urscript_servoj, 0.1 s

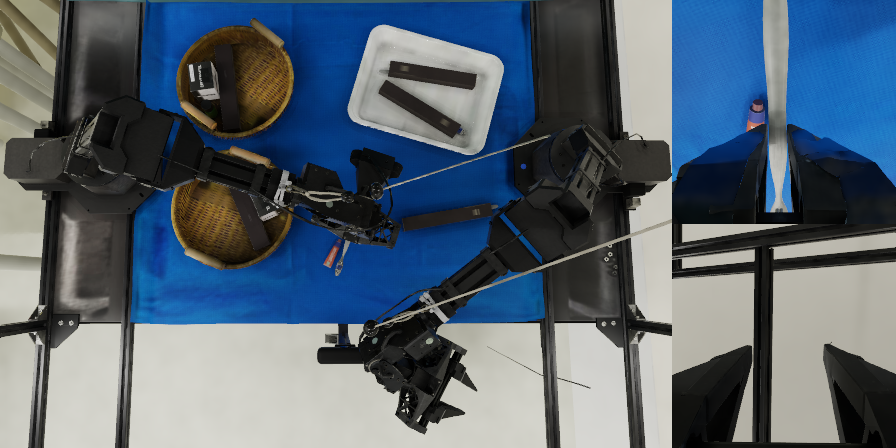R joints 40 44 -29 57 100 66, -434 -210 136, -42 -76 -49, 87 -49 0, 38. L joints -15 35 -20 0 75 -87, -136 -25 75, 1 0 -100, -32 -95 0, 9. Camera -235 11 958, 12 -1 -99, 0 -100 1
servoj([0.6994, 0.7716, -0.5046, 0.9903, 1.7428, 1.1461]) # right
rq_move(116) # right
servoj([-0.2691, 0.6072, -0.3493, 0.0022, 1.3163, -1.5195]) # left
rq_move(223) # left

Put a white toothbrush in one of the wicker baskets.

rq_move(114) # right
servoj([-0.2718, 0.5230, -0.2739, -0.0006, 1.3326, -1.5976]) # left
rq_move(255) # left
